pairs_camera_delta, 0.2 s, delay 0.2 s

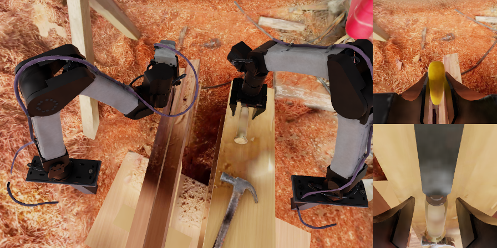R 195 -37 876, 0 45 89, 98 19 -10, 61. L -47 -200 845, 17 -82 55, 99 14 -10, 19. Camera 781, 1 -44 -90

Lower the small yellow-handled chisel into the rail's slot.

R: position x=+0 y=+0 z=+0 rotation rx=+0.0 ry=-0.1 rz=+0.0 grip=+1 | L: position x=-6 y=-4 z=-3 rotation rx=+0.0 ry=-0.5 rz=+0.2 grip=-19
